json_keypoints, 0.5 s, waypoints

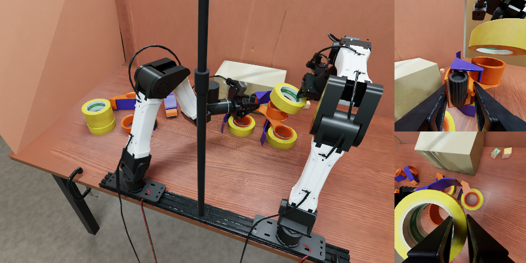R 394 -212 253, 35 41 -84, 33 -90 -29, 22. L 399 -53 187, 51 -86 0, -86 -51 -1, 41. Camera -396 -123 733, 70 26 -67, 35 -94 0
{"right": {"points": [351.0, -261.0, 354.0, 386.6, -193.5, 259.1, 400.5, -231.0, 246.8]}, "left": {"points": [337.2, 50.4, 187.3, 372.7, -68.2, 187.1, 424.7, -37.2, 187.7]}}

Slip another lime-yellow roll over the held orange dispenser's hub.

{"right": {"points": [352.6, -259.5, 357.1, 391.8, -199.4, 260.4, 398.8, -217.1, 254.3]}, "left": {"points": [337.3, 50.5, 187.4, 390.2, -57.7, 187.4, 407.4, -47.5, 187.6]}}
